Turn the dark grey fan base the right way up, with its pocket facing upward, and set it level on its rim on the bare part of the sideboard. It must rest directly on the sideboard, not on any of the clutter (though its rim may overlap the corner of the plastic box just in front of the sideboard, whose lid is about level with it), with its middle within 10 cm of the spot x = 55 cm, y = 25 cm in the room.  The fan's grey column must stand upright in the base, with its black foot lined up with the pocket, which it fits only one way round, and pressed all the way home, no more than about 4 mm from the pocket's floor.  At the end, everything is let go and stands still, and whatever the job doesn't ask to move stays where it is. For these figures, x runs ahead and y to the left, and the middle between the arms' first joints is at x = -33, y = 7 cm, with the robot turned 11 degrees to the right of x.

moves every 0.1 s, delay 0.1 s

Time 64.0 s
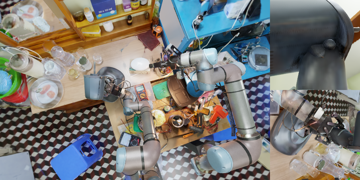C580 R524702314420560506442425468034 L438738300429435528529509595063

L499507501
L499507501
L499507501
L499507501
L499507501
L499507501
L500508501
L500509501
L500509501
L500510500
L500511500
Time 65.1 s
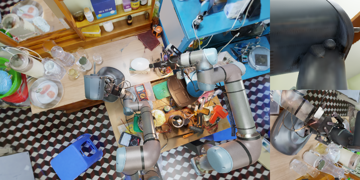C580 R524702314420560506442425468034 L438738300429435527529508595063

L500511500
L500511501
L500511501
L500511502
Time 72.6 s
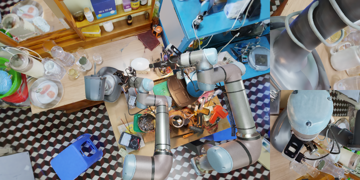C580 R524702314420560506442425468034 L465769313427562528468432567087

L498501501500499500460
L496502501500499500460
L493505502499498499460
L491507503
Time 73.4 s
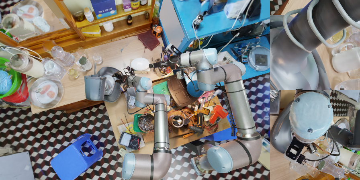C580 R524702314420560506442425468034 L462771314427564526465433566040

L491507503499498498460
L490507503499498498475
L490508503499498498488
L489508503499497498493
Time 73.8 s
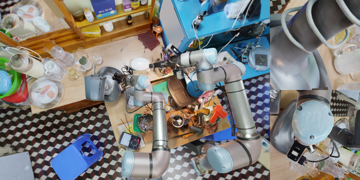C580 R524702314420560506442425468034 L460773315428565525463434565005

L491507503499498498500
L491507503499497498500
L490508503499497498500
L489508504499497498500
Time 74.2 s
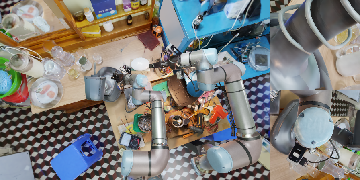C580 R524702314420560506442425468034 L457774316429567523460435565000

L491507503
L491507503499498498500
L491508503499498498500
L490508503498498498500
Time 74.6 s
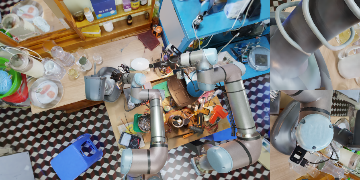C580 R524702314420560506442425468034 L455776317430568521457436564000

L491507503
L491507503499498498500
L490508503499497498500
L489508503499497498500
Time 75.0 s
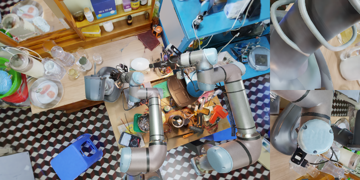C580 R524702314420560506442425468034 L452778318430569519455437564000

L491507503
L491507503499498498500
L490508503499498498500
L489508503499497498500
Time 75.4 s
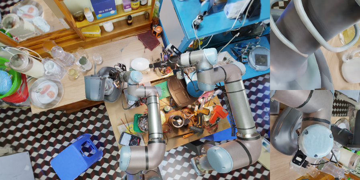C580 R524702314420560506442425468034 L450779319431570517453438563000

L491507503
L491507503499498498500
L491508503499498498500
L490508503499498498500
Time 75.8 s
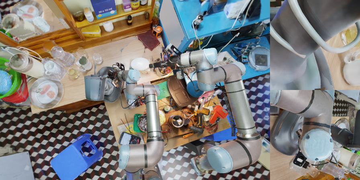C580 R524702314420560506442425468034 L448781319432571516451439562000

L490510502499498498500
L490512502499498498500
L493510501
L495511500
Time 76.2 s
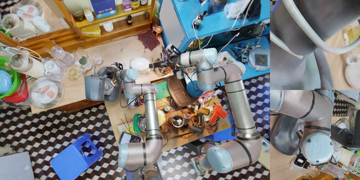C580 R524702314420560506442425468034 L445783320433573514449440562000

L497511498
L498510498
L499509498
L500509497
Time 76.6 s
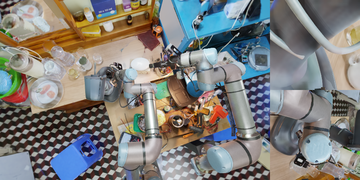C580 R524702314420560506442425468034 L444785320433573514448441561000

L500509497
L500509497
L500510497
L499509497
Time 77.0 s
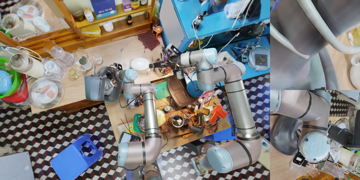C580 R524702314420560506442425468034 L444787320433573514448441561000

L499509497
L499508497
L500508498
L500508498
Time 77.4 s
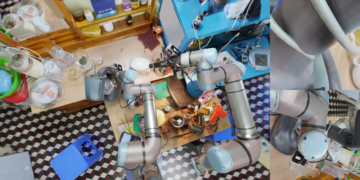C580 R524702314420560506442425468034 L444789319433573514448441561000

L500508498
L500506498
L500506498
L500506498
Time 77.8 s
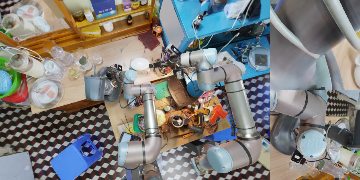C580 R524702314420560506442425468034 L444790319433573514448441561000

L500505498
L500506498
L500506497
L500507497
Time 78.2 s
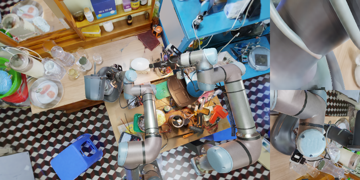C580 R524702314420560506442425468034 L444791319433573514448441561000

L500508497
L500508497
L500508497
L500509497
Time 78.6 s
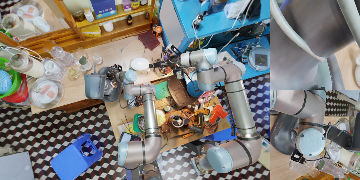C580 R524702314420560506442425468034 L444791319433573514448440561000

L500510496
L500510496
L500500500500500500500
hold
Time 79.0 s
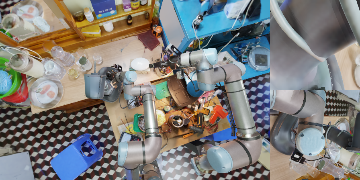C580 R524702314420560506442425468034 L444791319433573515448440560000

hold
hold
hold
hold
hold
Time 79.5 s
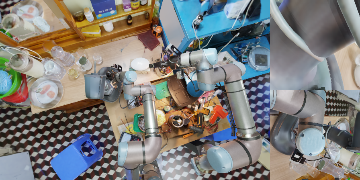C580 R524702314420560506442425468034 L444791319433573515448440560000

hold
L501499499
L501496500
L504489499
L507482499
L514473497501502502514
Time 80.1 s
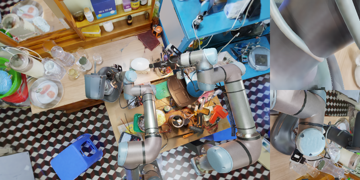C580 R524702314420560506442425468034 L444791319433573514448440561000

L520466495501504503510
L526462491501506505521
L532462488501507506521
L535459487501508507525
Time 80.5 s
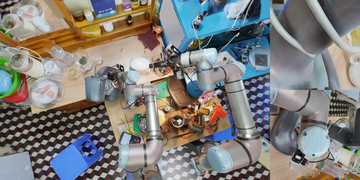C580 R524702314420560506442425468034 L448784318432572516450439562011

L537458486501508507524
L537455486501508507540
L537453486501508507537
L537453487501508507540
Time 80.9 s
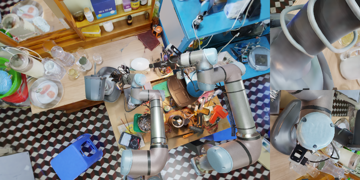C580 R524702314420560506442425468034 L458773314429567522459436565035

L536453487501507506540
L530460489501506505540
L525466491501505504530
L517477493501503503522
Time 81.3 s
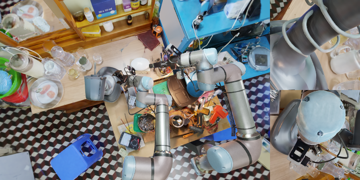C580 R524702314420560506442425468034 L465764312427564526465434566070

L510485496501502502515
L506491497501501501505
L503495498
L501496499
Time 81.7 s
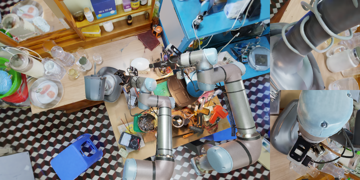C580 R524702314420560506442425468034 L468760311427562527468433566087

L501497499
L500497500
L500498500
hold
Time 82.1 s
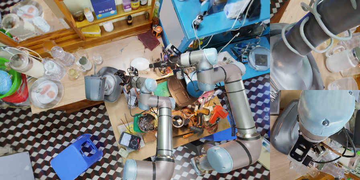C580 R524702314420560506442425468034 L468759311427562528468432566087

hold
hold
hold
hold
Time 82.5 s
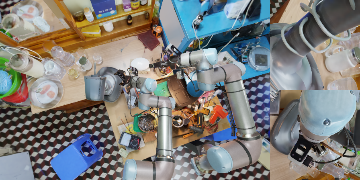C580 R524702314420560506442425468034 L468759311427562528468432566087

hold
hold
hold
hold
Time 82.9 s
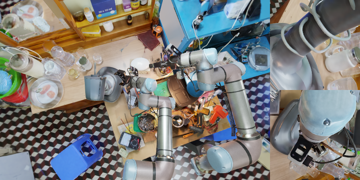C580 R524702314420560506442425468034 L468759311427562528468432566087

hold
hold
hold
hold
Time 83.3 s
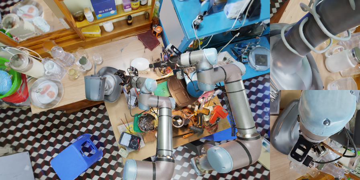C580 R524702314420560506442425468034 L468759311427562528468432566087

done
